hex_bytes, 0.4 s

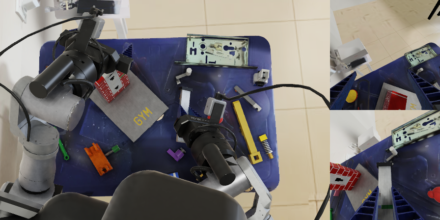R 53 1074 206, -29 61 74, 87 50 -7, 26. L -128 914 347, 33 60 72, 91 0 -42, 103. Camera 1166, 0 98 18, 100 0 0

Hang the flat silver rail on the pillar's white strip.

8B17A18009B77B0B29FFF800800800800800800000
